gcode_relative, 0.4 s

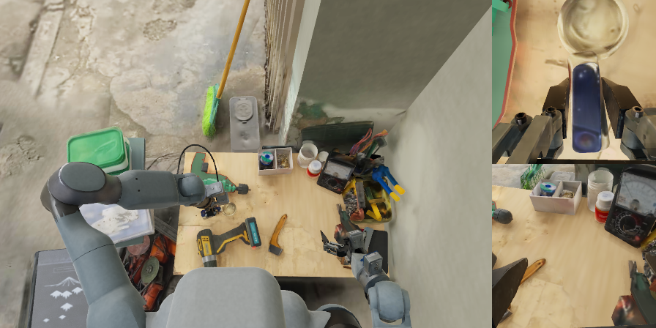R 303 -322 227, 79 24 -57, 29 -96 -1, 101. L 408 86 57, 5 -21 -98, -97 -24 0, 28. Camera 57 -23 1326, 39 -1 -92, -1 -100 0

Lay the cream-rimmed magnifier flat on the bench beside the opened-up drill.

T2 G91 G1 X2.5 Y-0.7 Z-28.1 A-0.1 B0.3 C0.3 S48.5
